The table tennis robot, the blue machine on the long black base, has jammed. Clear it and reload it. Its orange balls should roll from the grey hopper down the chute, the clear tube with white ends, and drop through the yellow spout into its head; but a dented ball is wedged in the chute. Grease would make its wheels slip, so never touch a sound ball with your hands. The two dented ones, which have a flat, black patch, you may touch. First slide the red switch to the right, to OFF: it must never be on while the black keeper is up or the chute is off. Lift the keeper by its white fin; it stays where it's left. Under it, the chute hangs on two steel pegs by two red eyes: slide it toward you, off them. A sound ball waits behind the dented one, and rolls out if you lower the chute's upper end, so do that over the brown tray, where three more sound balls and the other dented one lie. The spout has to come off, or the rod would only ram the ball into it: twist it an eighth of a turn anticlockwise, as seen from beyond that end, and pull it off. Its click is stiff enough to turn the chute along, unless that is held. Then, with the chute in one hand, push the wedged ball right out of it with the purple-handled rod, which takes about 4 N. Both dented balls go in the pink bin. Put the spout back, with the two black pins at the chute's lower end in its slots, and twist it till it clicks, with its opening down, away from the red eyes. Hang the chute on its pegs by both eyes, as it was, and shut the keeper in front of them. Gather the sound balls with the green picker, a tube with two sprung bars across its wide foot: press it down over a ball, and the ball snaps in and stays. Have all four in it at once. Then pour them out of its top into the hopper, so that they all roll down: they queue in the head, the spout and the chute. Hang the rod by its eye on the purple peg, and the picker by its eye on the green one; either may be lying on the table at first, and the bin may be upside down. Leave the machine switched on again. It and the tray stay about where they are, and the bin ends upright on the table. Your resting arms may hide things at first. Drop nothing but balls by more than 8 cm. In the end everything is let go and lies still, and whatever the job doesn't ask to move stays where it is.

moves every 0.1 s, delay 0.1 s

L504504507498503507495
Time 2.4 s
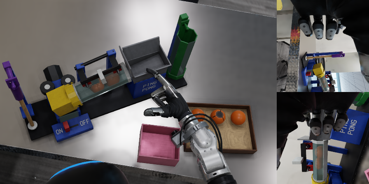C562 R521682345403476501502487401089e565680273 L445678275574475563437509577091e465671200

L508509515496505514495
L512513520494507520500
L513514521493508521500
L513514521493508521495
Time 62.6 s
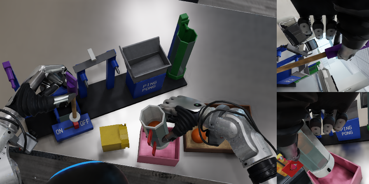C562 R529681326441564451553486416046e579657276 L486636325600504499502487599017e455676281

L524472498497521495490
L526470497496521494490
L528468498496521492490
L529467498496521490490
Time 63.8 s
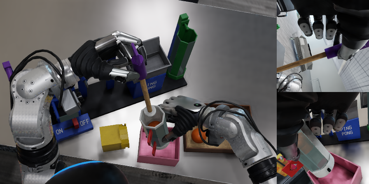C562 R529681326441564451553486416046e579657276 L511614322584482449548484586017e471659291

L501497500500501497490
L499498501
L497498501
L497498500
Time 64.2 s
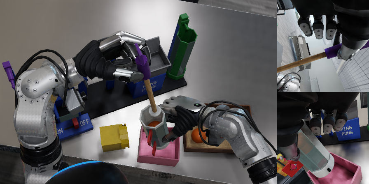C562 R529681326441564451553486416046e579657276 L512614322584481448549483586017e472659291

L497498500
L497498500
L498497500
L498497500
L498498500
L498498500
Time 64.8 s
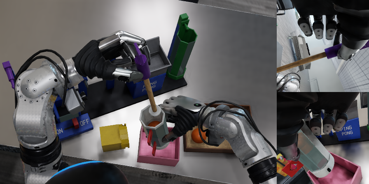C562 R529681326441564451553486416046e579657276 L512613322583480448549483586017e471659291

L498498500
L498498500
L498498500
L499498500
L499498500
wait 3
L496504499
L494509498499500500490
L497517498500502501490
L503523498501505501490
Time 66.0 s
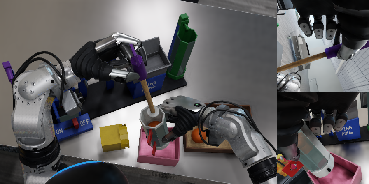C562 R529681326441564451553486416046e579657276 L510616322583478449549484586017e471662290

L507527499502506501490
L509529499503507501490
L509529499503507501490
L509530498503508501490
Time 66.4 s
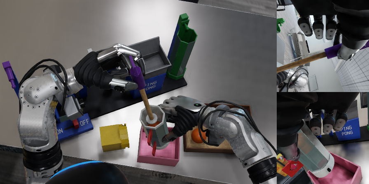C562 R529681326441564451553486416046e579657276 L512626323580479444554483582017e472668288

L510530498503508501490
L510530498503508501490
L510530498504508500490
L510530498503507500490
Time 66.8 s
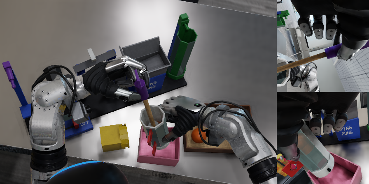C562 R529681326441564451552485416046e579657276 L514636323575481437560480577017e473672285

R499498500 L509531499502506501490
R499498501 L508528499501505502490
R499498501 L507524499501504502490
R499498501 L505517498500503502490
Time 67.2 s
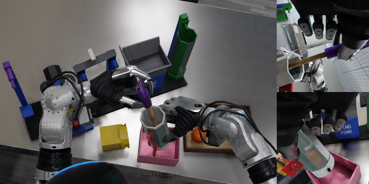C562 R530681326441564451552484416046e579657276 L516644323571482432564478574017e474675284

R498497501 L505515498500503502490
R498497501 L505514498500503502490
R498497501 L505515498500503502490
R498497501 L505515498500503502490
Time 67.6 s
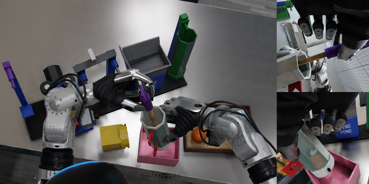C562 R530681326441564451552484416046e579657276 L517648323570483431566478572017e474675283

R498497501 L504514498500503502490
R498497501 L504514498499503502490
R499498500 L504513498
R499498500 L503510497
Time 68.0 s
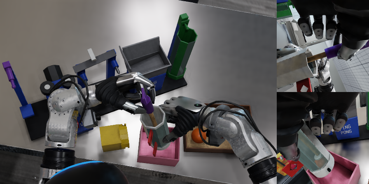C562 R529681326441564451552484416046e579657276 L518650323569483430567478571017e474675283

R499498500 L503508497
R499498500 L503507497
R499498501 L502505498
L501503498
